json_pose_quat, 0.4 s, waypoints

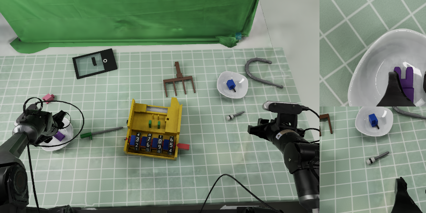R 263 -325 205, 64 -7 -76, -8 -100 3, 31. L 295 393 43, 20 25 -95, 83 -56 3, 35. Camera -1 -1 860, 44 0 -90, 0 -100 0
{"right": {"position": [0.263, -0.325, 0.205], "rotation": [0.027, 0.938, -0.032, 0.343], "gripper": 0.031}, "left": {"position": [0.295, 0.393, 0.043], "rotation": [0.063, -0.871, -0.463, -0.151], "gripper": 0.035}}

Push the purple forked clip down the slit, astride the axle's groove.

{"right": {"gripper": 0.032}, "left": {"position": [0.296, 0.396, 0.026], "rotation": [0.059, -0.872, -0.461, -0.151], "gripper": 0.036}}
